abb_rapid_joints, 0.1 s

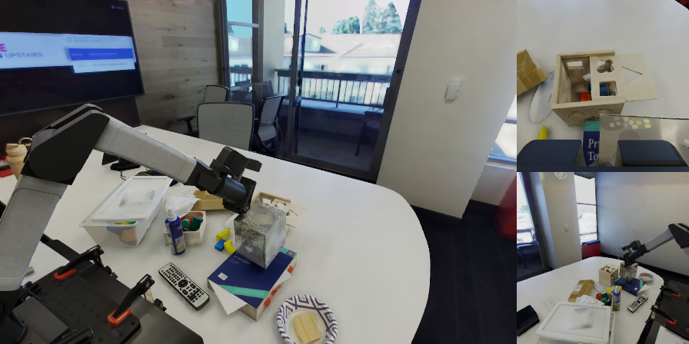R joints -24 125 86 -3 -14 -13, 513 -199 208, 75 -8 -65, -10 -99 0, 4. Camera -14 -529 654, 79 43 -44, 48 -88 0
MoveAbsJ [-24.4,125.1,86.2,-3.3,-13.7,-12.5], vmax, fine, tool0;
g_MoveTo 3.9;

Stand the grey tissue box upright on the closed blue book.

MoveAbsJ [-24.8,128.6,84.7,-1.7,-14.0,-13.5], vmax, fine, tool0;
g_MoveTo 0.0;
